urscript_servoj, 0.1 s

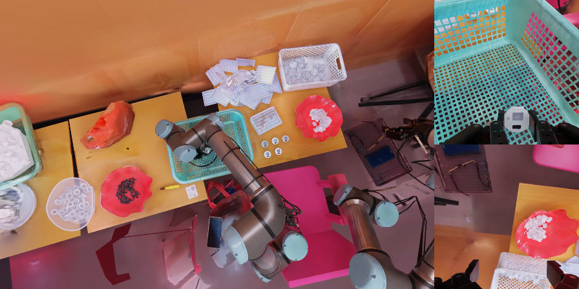R joints 45 -128 111 -94 -70 -42, 369 -267 311, 47 1 -88, -3 100 0, 87. L joints 109 -56 70 -76 -107 -37, 539 465 55, -32 -41 -85, -86 51 7, 35. Camera 369 457 1249, 15 -5 -99, -31 -95 0
servoj([0.7890, -2.2293, 1.9376, -1.6367, -1.2206, -0.7375]) # right
rq_move(1) # right
servoj([1.9035, -0.9825, 1.2132, -1.3314, -1.8620, -0.6493]) # left
rq_move(154) # left

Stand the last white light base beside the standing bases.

rq_move(0) # right
servoj([1.7959, -1.1772, 1.3258, -1.3363, -1.8421, -1.1404]) # left
rq_move(255) # left
